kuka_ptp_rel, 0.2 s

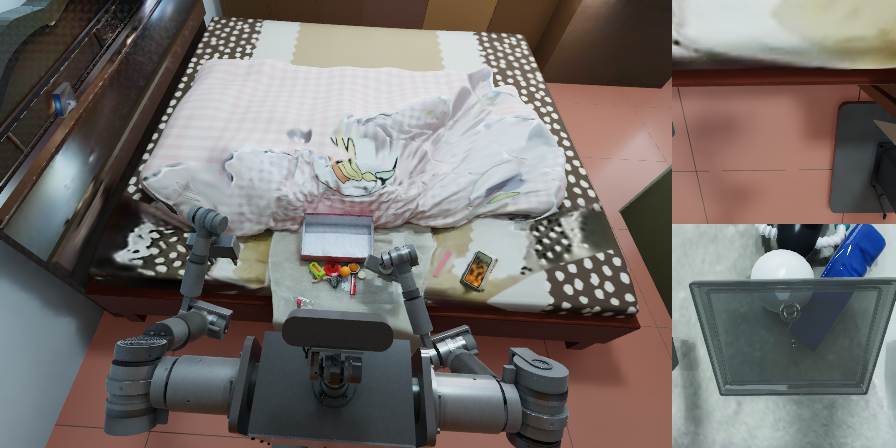R joints 129 -98 -109 -78 -8 103 41, 502 -175 24, 32 -13 -94, -39 -92 0, 80. L joints -117 -87 104 -110 -13 133 -20, 460 423 124, 1 -2 -100, 0 -100 2, 80. Camera -112 5 1263, 56 2 -83, 6 -100 2

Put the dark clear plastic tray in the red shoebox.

R: PTP_REL {A1 0.10, A2 0.76, A3 -1.39, A4 0.64, A5 0.92, A6 -0.73, A7 1.24}
R: GRIP(51.3)
